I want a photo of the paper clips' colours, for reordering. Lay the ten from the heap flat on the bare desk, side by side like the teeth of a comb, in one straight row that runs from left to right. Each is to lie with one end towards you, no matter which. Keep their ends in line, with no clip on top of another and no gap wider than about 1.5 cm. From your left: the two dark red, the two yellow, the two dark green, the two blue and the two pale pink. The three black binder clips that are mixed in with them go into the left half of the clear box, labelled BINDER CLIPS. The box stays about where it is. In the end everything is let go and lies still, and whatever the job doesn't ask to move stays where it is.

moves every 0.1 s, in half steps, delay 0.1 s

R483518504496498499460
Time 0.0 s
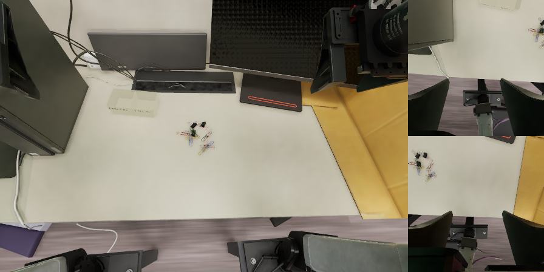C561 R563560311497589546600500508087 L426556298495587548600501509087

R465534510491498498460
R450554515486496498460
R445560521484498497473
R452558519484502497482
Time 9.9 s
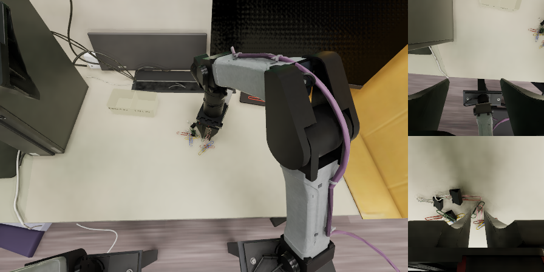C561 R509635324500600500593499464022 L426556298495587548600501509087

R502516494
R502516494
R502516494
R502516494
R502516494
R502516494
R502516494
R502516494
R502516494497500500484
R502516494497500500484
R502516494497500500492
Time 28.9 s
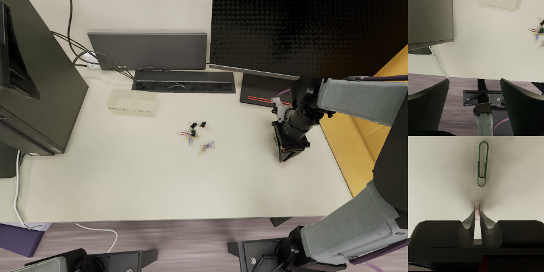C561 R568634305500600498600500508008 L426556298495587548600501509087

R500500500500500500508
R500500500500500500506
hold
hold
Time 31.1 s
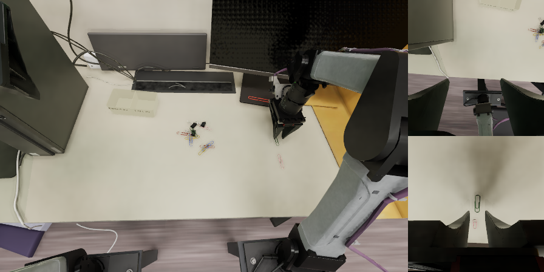C561 R568631324498600499600502508026 L426556298495587548600501509087

R493520499
R493520496
R493522496
R493520496
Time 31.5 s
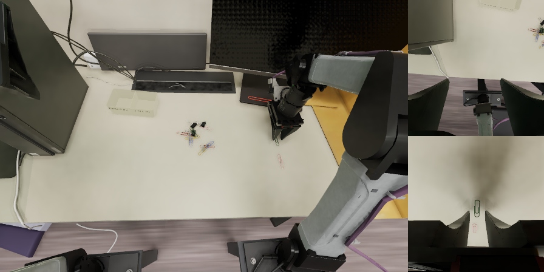C561 R568634324498600500600502508026 L426556298495587548600501509087

R493516499
R493510499
R493510499
R493510499
R493510499
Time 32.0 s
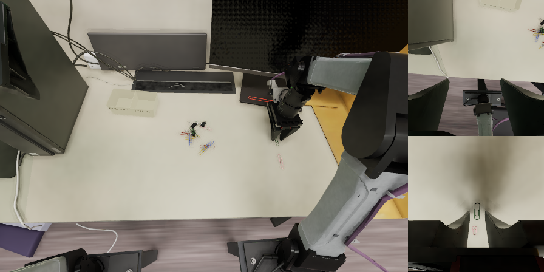C561 R568635324499600499600501508026 L426556298495587548600501509087

R493508499
R494508498
R494508498
R494508498
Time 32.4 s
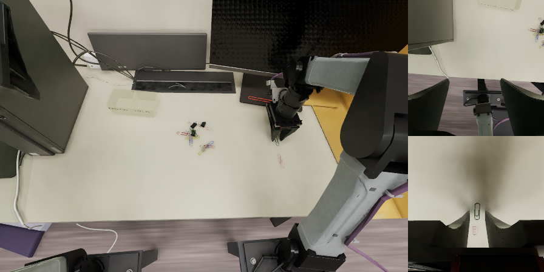C561 R568635324500600499600500508026 L426556298495587548600501509087

R494508498497502500479
R494508498497500500479
R494508498497500500489
R493506496
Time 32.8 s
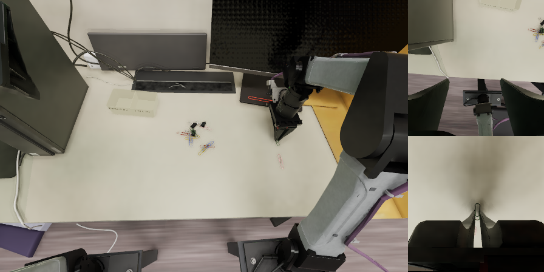C561 R568635324501600499600499508008 L426556298495587548600501509087

R493506496
R493506496
R493486502498500506500
R493466508498500506500
R491434508501500508500
R491402516508500509500
R477406499512502508500
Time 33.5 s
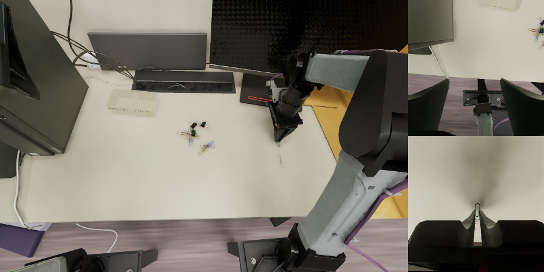C561 R567631322498600492600502508008 L426556298495587548600501509087

R460414482515502505500
R454424468513502503500
R444446449509502502500
R443464441506504502500
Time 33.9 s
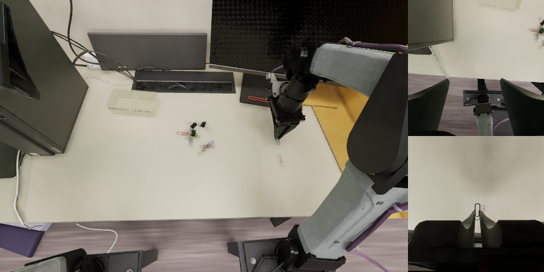C561 R561623317498600496600503509008 L426556298495587548600501509087

R446472438506504502500
R448484447510504501500
R451494453511506499500
R459498459508506499500
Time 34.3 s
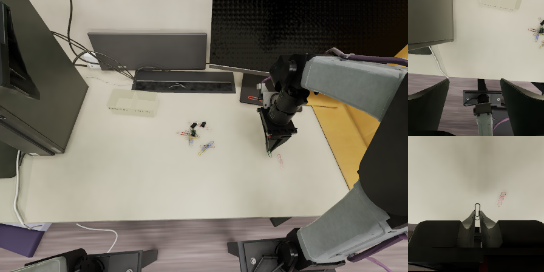C561 R552624306498600495600502510008 L426556298495587548600501509087

R474508478507506498500
R488512495508506497500
R494514500508506497500
R498512499507504495500
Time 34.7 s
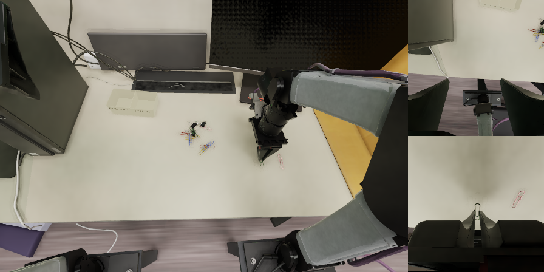C561 R548629303498600496600502508008 L426556298495587548600501509087

R498506499505502497500
R500504500
R503504503
R503506503
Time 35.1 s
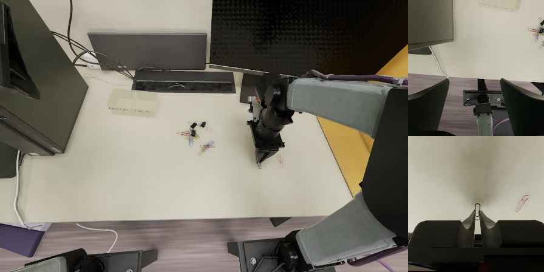C561 R548632303499600498600501507008 L426556298495587548600501509087

R503510503
R503510500
R503508500
hold
